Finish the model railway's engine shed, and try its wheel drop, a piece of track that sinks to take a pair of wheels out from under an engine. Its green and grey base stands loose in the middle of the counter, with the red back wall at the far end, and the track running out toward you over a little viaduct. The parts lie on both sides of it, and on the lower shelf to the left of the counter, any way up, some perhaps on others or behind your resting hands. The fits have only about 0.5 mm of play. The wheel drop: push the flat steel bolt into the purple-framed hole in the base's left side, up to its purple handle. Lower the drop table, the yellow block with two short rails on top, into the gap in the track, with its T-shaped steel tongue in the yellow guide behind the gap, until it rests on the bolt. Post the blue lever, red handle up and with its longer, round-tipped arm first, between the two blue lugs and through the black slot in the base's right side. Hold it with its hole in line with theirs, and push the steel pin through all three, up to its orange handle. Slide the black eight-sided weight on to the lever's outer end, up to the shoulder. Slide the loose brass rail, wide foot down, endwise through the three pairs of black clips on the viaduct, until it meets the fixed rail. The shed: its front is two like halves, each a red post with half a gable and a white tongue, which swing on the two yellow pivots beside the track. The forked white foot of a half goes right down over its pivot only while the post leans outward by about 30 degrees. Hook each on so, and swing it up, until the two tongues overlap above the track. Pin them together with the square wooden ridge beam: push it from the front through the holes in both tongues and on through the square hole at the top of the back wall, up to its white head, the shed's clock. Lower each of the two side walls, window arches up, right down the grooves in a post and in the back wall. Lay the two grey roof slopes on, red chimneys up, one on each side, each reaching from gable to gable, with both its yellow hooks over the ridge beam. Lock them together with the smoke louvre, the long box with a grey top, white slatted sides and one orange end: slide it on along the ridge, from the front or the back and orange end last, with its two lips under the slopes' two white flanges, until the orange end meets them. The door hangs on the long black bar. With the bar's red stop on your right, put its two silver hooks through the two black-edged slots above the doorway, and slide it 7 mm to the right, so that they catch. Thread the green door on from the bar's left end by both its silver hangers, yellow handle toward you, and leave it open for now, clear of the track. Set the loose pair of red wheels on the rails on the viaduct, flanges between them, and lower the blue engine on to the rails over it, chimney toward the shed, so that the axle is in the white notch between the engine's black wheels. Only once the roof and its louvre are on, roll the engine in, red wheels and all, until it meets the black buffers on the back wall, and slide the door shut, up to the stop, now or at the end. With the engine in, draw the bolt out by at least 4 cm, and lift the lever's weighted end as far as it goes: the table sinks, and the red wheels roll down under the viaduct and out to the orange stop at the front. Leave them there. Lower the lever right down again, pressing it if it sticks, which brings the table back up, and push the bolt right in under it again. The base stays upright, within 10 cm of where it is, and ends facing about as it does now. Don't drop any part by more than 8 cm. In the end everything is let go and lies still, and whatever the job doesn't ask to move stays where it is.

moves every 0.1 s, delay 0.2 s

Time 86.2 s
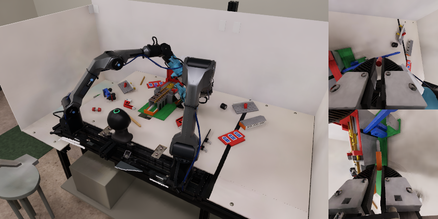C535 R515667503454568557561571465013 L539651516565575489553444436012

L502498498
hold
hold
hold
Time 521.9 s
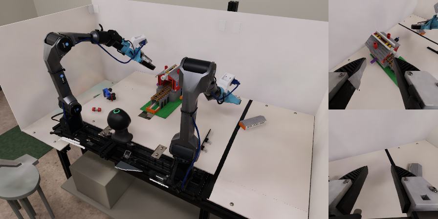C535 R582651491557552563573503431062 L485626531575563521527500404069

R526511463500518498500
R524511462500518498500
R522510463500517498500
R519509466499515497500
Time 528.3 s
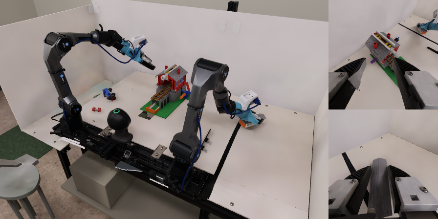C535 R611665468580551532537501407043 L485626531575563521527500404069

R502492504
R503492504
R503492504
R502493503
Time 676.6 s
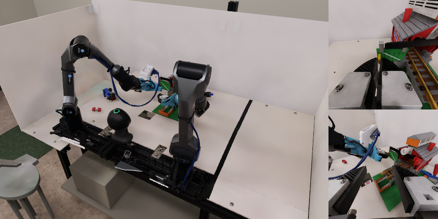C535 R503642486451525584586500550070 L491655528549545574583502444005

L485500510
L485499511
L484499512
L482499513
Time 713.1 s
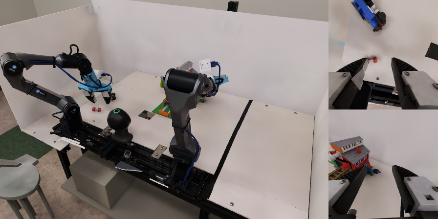C535 R554627493524533591595472486070 L420660495512596525597493478061

L483504495500498505500
L484504495499498505500
L484504495499498505500
L485504495499498504500
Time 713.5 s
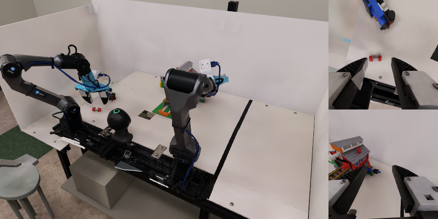C535 R554627493524533591595472486070 L416661494508596526599496484061

L488504495500500504500
L491504495500501503500
L492504495500502503500
L493504495500502503500
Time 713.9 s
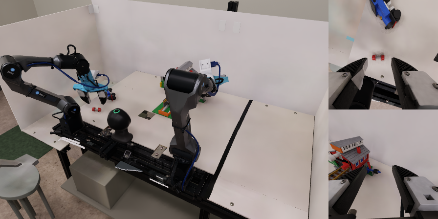C535 R554627493524533591595472486070 L414661494505596526599498488061

L493504495499503503500
L493504495499503503500
L495503496500502503500
L497502498
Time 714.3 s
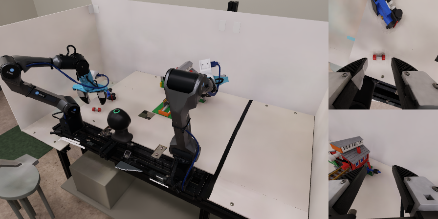C535 R554627493524533591595472486070 L413661494505597526599498488061

hold
hold
hold
hold
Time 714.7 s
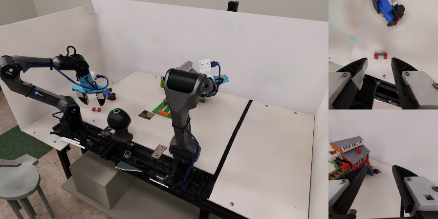C535 R554627493524533591595472486070 L412662493503597526599501486061

L501508502
L501515504
L503517506
L505515507501501498500
L505512506
L505511506
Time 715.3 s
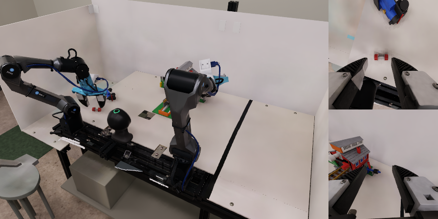C535 R554627493524533591595472486070 L411666493503597526599500487061

L504510505
L504510505
L504509505
L503509505
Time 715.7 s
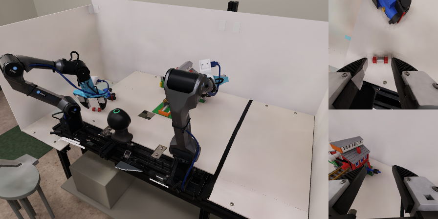C535 R554627493524533591595472486070 L412669495504596526599500487061

L503506504
L503503503
L503502503
L503501502
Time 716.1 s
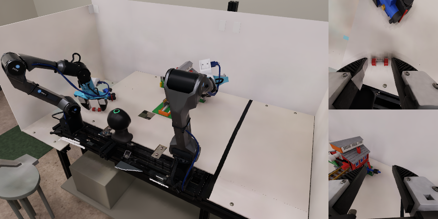C535 R554627493524533591595472486070 L412671495504596526599500487061

L503501502
L502501502
L502501502
L502500502
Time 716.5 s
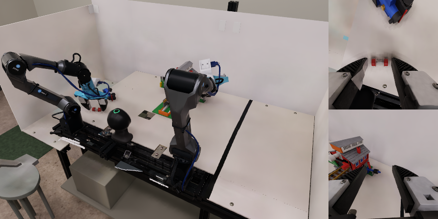C535 R554627493524533591595472486070 L412671495504596526599500486061

L501500501
hold
hold
hold
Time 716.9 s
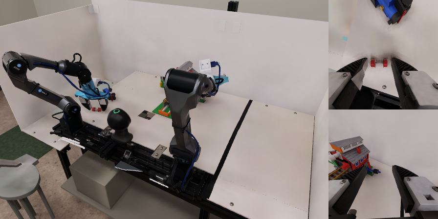C535 R554627493524533591595472486070 L413672496504596526599499486061

L500500500500500500460
L500500500500500500460
L500500500500500500460
L500500500500500500460
L500500500500500500460
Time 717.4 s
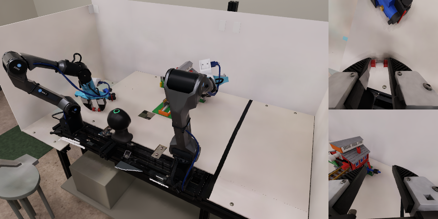C535 R554627493524533591595472486070 L413672496504596526599500486041

L500500500500500500460
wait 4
L500495500
L500489500
L500480500
L500473499
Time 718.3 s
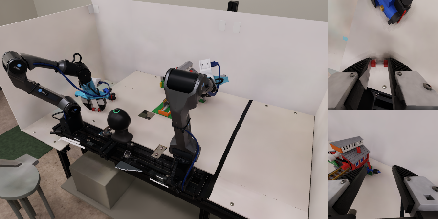C535 R554627493524533591595472486070 L413671496504596526599500485042

L500479498
L499488497
L500494497
L501496498
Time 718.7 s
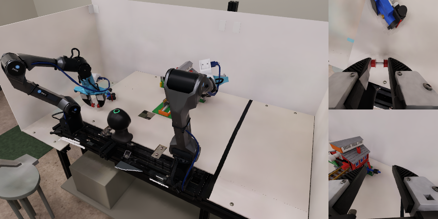C535 R554627493524533591595472486070 L412666496502596526599501486042

L501496498
L501496498
L501497498
L501498499
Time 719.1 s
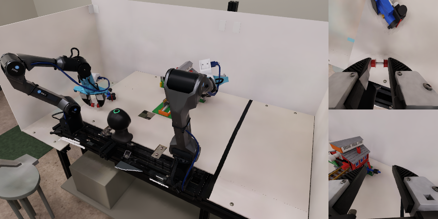C535 R554627493524533591595472486070 L412665496503597526599501486042

hold
hold
hold
hold
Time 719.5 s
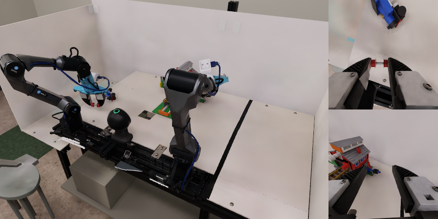C535 R554627493524533591595472486070 L412664496503597526599501486042

L510493509502502500490
L520485517504503501490
L528479524507504501490
L520486520506503502490
L521488519506503502490
L526488519506503502490
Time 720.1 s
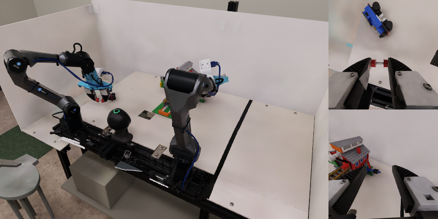C535 R554627493524533591595472486070 L418660500506595529598500482042

L533485522507504502490
L525489518506503501490
L526490516506503501490
L531490516506503500490
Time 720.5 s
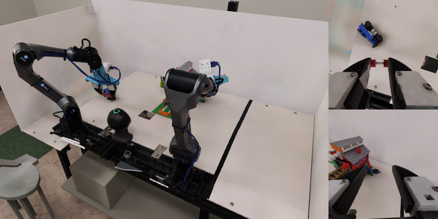C535 R554627493524533591595472486070 L427655505506594535598502478042

L538488517507504500490
L529491514506503500490
L531493512506503500490
L535493511506504499490
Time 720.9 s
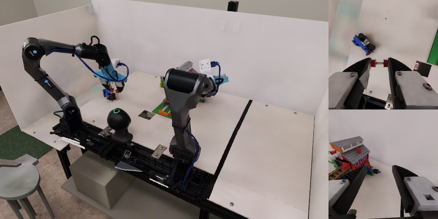C535 R554627493524533591595472486070 L438651510506591541597505474042

L542491512507505499490
L532493510506504499490
L534494507506504498490
L538495506506504498490
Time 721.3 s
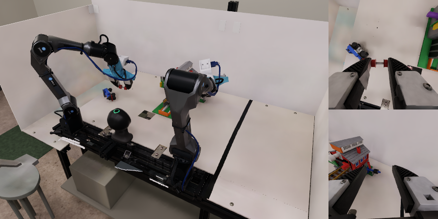C535 R554627493524533591595472486070 L447648513508589545596506471042

L544494505507505497490
L534496505506504498490
L535496502506504497490
L539497501506504497490
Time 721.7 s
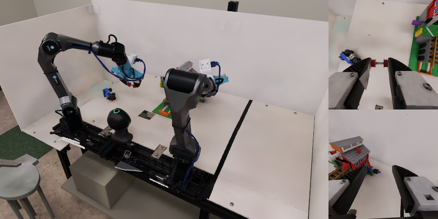C535 R554627493524533591595472486070 L458646514512586549594506467042

L545496499506505497490
L535497500505504497490
L535498498505504497490
L538499496505505497490
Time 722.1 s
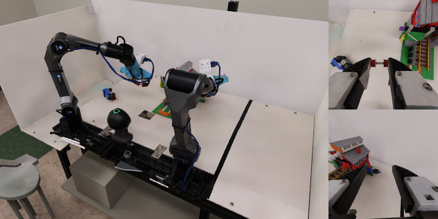C535 R554627493524533591595472486070 L472644513517582554593505463042

L544499493506506496490
L534500495505504497490
L535500493505504496490
L538500491505505496490
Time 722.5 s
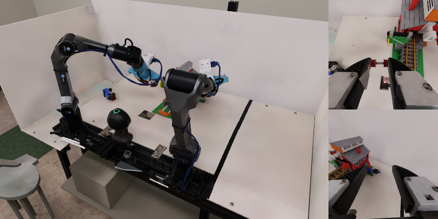C535 R554627493524533591595472486070 L482643512521580556591505459042

L543500487506506496490
L533501490504505497490
L531503489504504496490
L530504490504504496490
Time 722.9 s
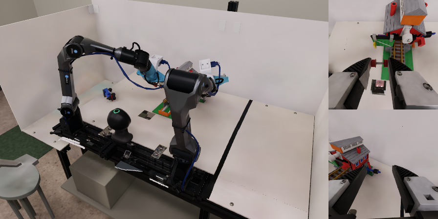C535 R554627493524533591595472486070 L494643507528576559589503454042

L530504489504504496490
L527504490503504497490
L520503493503503497490
L514507496502502498490
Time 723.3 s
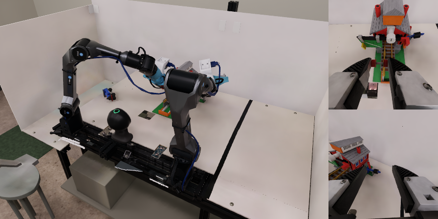C535 R554627493524533591595472486070 L503644503532573561587502452042

L509511498
L507512500
L506512500
L505514500
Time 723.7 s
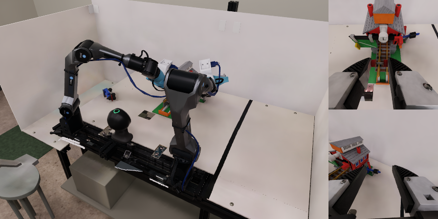C535 R554627493524533591595472486070 L506645502534571561587501451042

L504515499
L504516499501502501490
L503513500
L502510500
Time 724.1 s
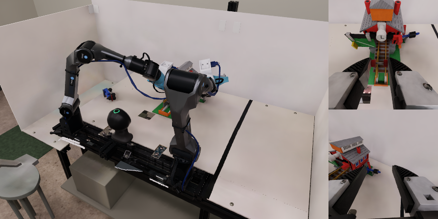C535 R554627493524533591595472486070 L508647502535571561587500451042

L501507500
L501506501
L501506501
L501506501
